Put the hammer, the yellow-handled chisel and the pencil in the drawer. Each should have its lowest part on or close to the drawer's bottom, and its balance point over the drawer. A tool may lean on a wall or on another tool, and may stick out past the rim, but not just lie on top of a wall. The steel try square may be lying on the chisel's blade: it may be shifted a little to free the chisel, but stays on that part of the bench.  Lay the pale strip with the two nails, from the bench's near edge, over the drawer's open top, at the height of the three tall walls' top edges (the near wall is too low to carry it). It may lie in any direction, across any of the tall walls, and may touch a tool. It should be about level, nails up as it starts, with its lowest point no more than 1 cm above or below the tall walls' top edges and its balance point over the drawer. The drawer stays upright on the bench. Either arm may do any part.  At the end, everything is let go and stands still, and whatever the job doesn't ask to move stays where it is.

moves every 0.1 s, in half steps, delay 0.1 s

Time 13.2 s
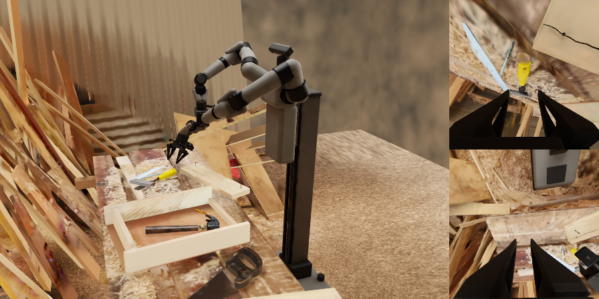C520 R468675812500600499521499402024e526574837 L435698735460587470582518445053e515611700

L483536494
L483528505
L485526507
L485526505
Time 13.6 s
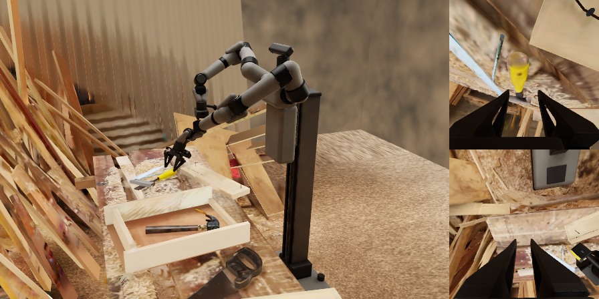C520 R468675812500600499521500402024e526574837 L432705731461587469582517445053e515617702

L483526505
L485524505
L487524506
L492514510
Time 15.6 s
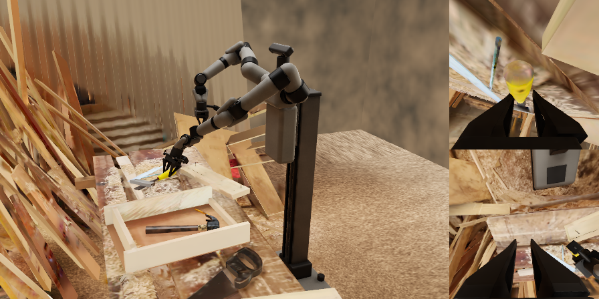C520 R468675812500600499521500402024e526574837 L429712730460587471581519444033e515621707

L501500498500500500468
hold
hold
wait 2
L502484501508500495490
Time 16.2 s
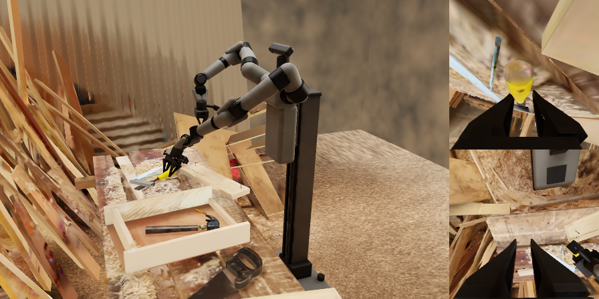C520 R468675812500600499521500402024e526574837 L429712730460587471581519444033e515621707

L501466503515500488490
L499450502521498484490
L502444501521498484490
L519454524515500488490
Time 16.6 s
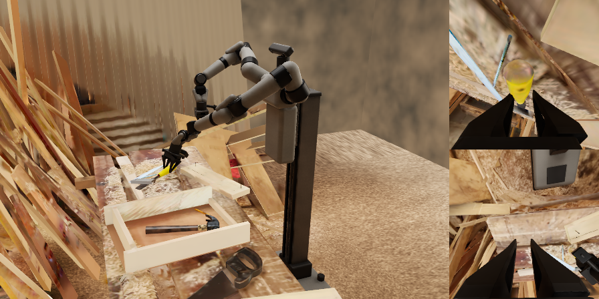C520 R468675812500600499521500402024e526574837 L430706732467593482582519447033e515617701

L533468544509500493490
L545474568509500493490
L550472574512500492490
L541474545508502495490
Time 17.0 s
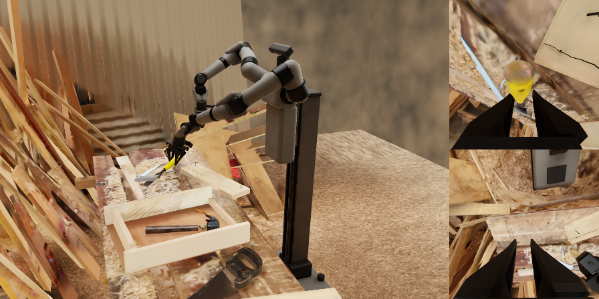C520 R468675812500600499521500402024e526574837 L437700742474596491584518448032e515613696

L528474517503504497490
L516478463497506501490
L509480431494508504490
L505478389491512507490
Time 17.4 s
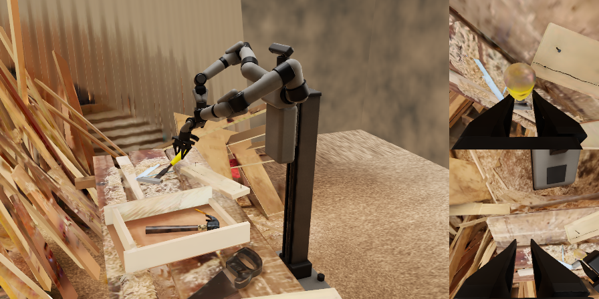C520 R468675812500600499521500402024e526574837 L444695746475597496581519444032e516609691

L504474367490516511490
L503468348487516512490
L501466347487518512490
L499462348488520515490
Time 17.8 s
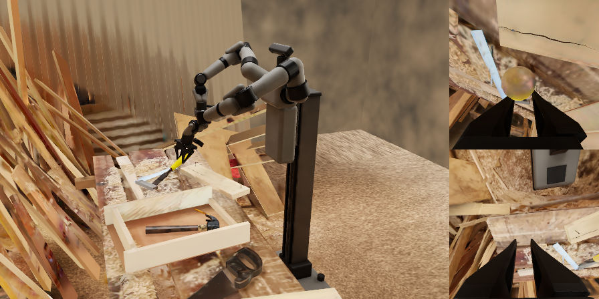C520 R468675812500600499521500402024e526574837 L447692722470595495572519433032e523600675

L500460351488520515490
L504462350488518515490
L503460352488518515490
L505464353488518515490
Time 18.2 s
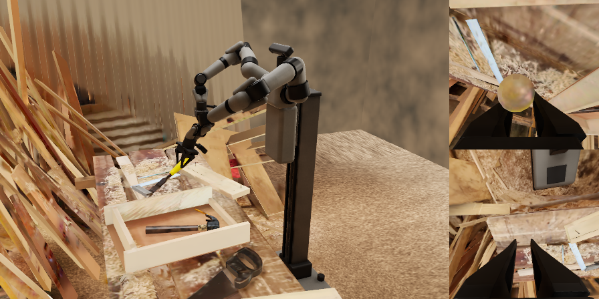C520 R468675812500600499521500402024e526574837 L449687696461592495559520422031e534591663

L505464355489518513490
L507470347490514511490
L511474342490510509490
L520486348493506508490
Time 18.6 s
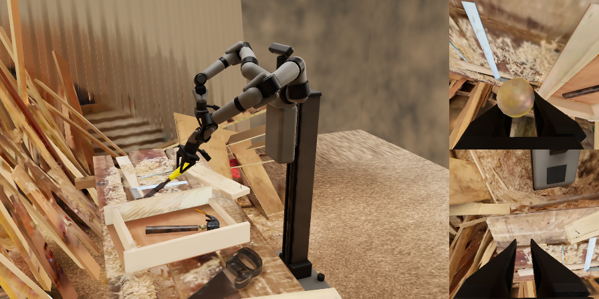C520 R468675812500600499521500402024e526574837 L451682669454589496546520413031e543587657

L524496355494504504490
L524510370
L524520383
L526548388492492497490
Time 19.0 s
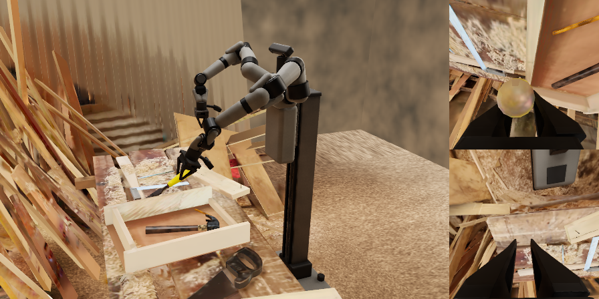C520 R468675812500600499521500402024e526574837 L453680648449586501539524411031e547588654

L532574390487488495490
L536602413486488493490
L543622435489490490490
L548632445490490486490
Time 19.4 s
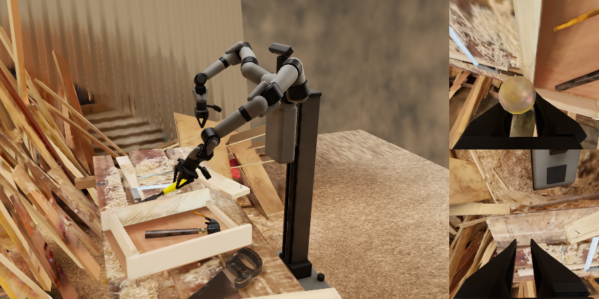C520 R468675812500600499521500402024e526574837 L450687640444583502537527411032e543595654

L552636447489490483490
L539608482496496488490
L510566514
L483512513
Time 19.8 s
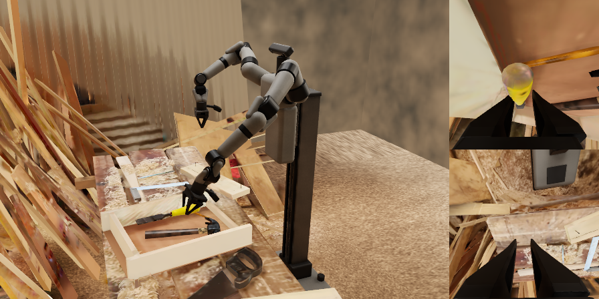C520 R468675812500600499521500402024e526574837 L460710631452588494545518412031e541608655

L489504507
hold
L501500492
L500500496
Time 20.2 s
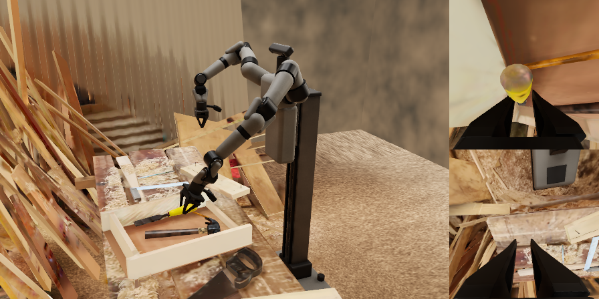C520 R468675812500600499521500402024e526574837 L457710633451587495543520412031e539609656

hold
hold
L500500496
hold
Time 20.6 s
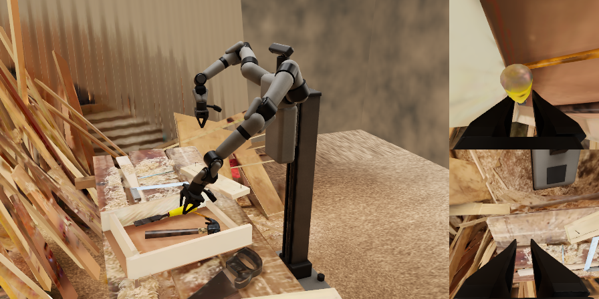C520 R468675812500600499521500402024e526574837 L457710633451587495543519412031e539609656

hold
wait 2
L500498500500500500525
L500496500500500500525
L499496502500500500523
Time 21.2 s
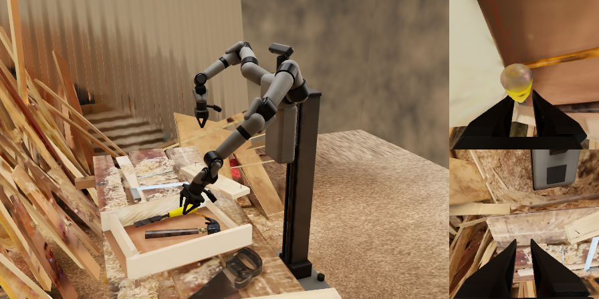C520 R468675812500600499521500402024e526574837 L457710632451587495543519412041e539609656

L502498501501500498506
L505476504
L507454505
L512416502
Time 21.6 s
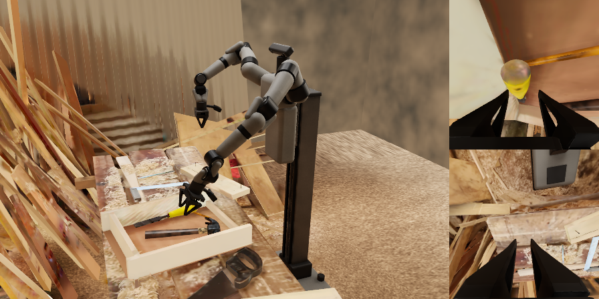C520 R468675812500600499521500402024e526574837 L458708633451587495543520412055e541606655

L518394496
L528398504504492495500
L533414514511486493500
L550454548525480484500
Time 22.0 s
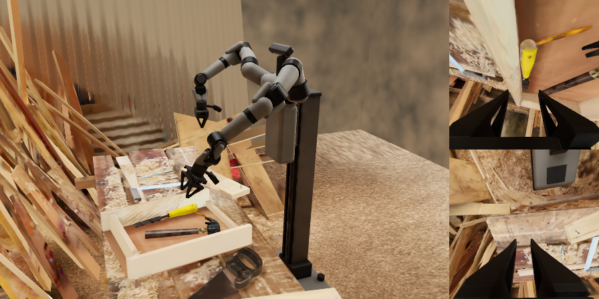C520 R468675812500600499521500402024e526574837 L460688635451587497545522414055e549593651

L564478570536472477500
L576496590546464472500
L583500599551462472500
L584498601552460470500
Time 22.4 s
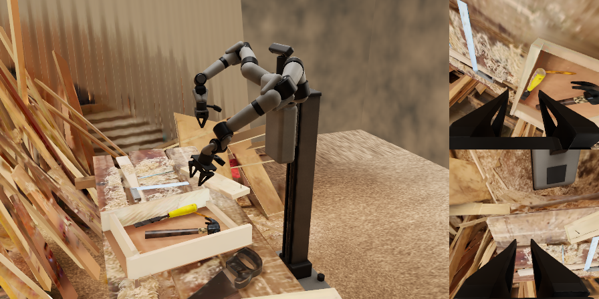C520 R468675812500600499521500402024e526574837 L472684651463592513566536434055e557586649

L582496601552460470500
L578494599553460471500
L580496600553460471500
L579500597553460471500
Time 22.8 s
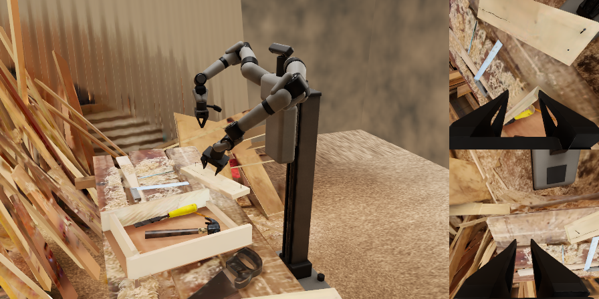C520 R468675812500600499521500402024e526574837 L486681672472588539587541471055e567584647

L579504597554462469500
L571504586557464468500
L565500579557464468500
L561502572557464468500
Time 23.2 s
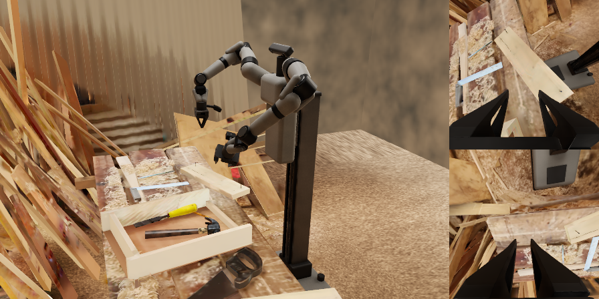C520 R468675812500600499521500402024e526574837 L498680690473573563596526510055e574586645

L558502573559466468500
L548500560557468472500
L546500555554470475500
L537500544547474477500
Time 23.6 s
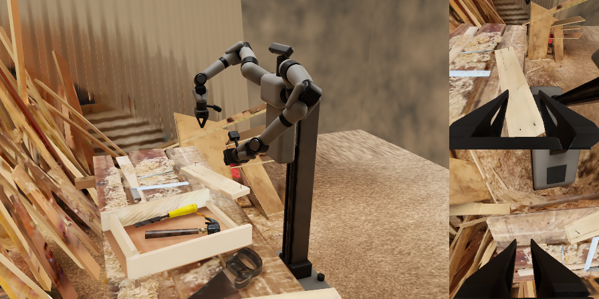C520 R468675812500600499521500402024e526574837 L507680702468551580592498538055e579591644

L533500538542476479500
L532500535546472479500
L537500537554468475500
L540508530559464473500
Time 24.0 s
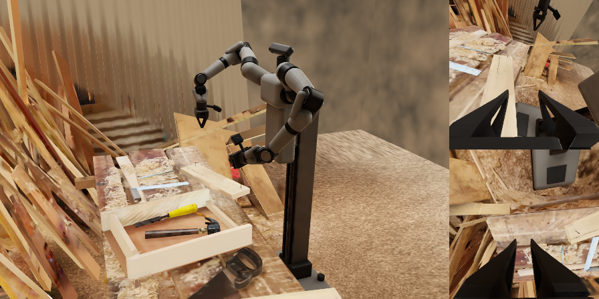C520 R468675812500600499521500402024e526574837 L513680709455528585579468553055e581599643

L539508523560462475500
L538514512560460475500
L537518503558460475500
L533520491556458476500
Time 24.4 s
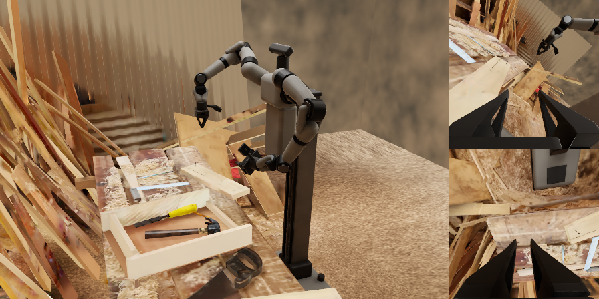C520 R468675812500600499521500402024e526574837 L518682711437506577559438553055e584608642

L530522483555456478500
L527522478555454478500
L527524474555454478500
L527536472554454480500
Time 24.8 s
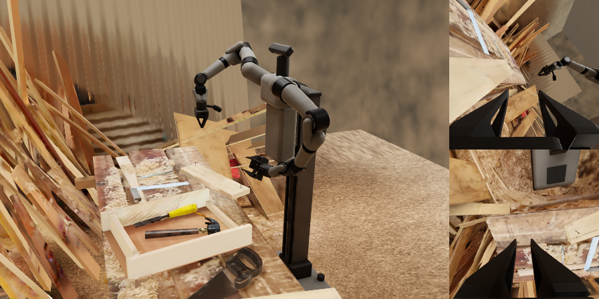C520 R468675812500600499521500402024e526574837 L522687707416493553531413538055e589618643

L525546473553452479500
L519562484544458480500
L511568498539464482500
L503570503528470487500
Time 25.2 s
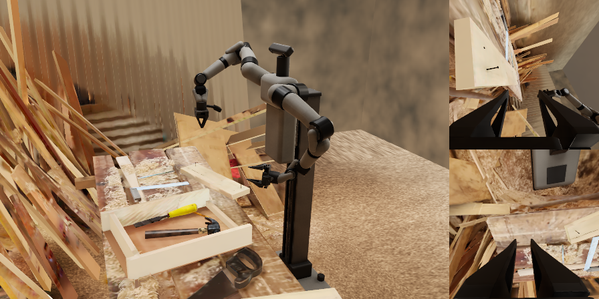C520 R468675812500600499521500402024e526574837 L526697700403494522509401514055e594628646

L505572504521476489500
L504558506515484493500
L502544505513486494500e531542526
L502522505508492496500e528524517
